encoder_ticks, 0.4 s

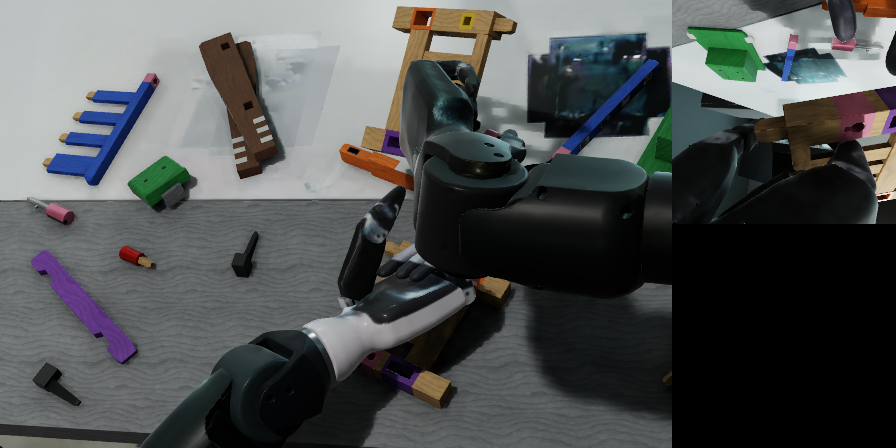R joints -66 -35 75 -14 -80 7 58, 516 -114 135, 67 -50 -55, 51 85 -14, 30, tips 3 88 173, 5 141 185, -7 91 119, -28 92 121, -46 95 119. L joints -21 0 -34 4 -125 -9 28, 472 -48 99, 89 -2 46, 33 -68 -66, 31, tips 14 102 164, 16 157 170, 22 103 108, 41 105 108, 58 110 105. Camera -27 -184 720, 58 25 -77, 16 -97 -19
1293,1648,2904,1889,1133,2133,2710,30,3,88,173,5,141,185,-7,91,119,-28,92,121,-46,95,119,1811,2048,1666,2091,621,1949,2361,31,14,102,164,16,157,170,22,103,108,41,105,108,58,110,105

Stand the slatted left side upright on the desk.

1293,1648,2904,1889,1133,2133,2710,35,3,88,173,5,141,185,-7,91,119,-28,92,121,-46,95,119,1777,2047,1679,2109,609,1954,2367,35,14,103,164,16,157,170,22,103,108,41,105,108,58,110,105
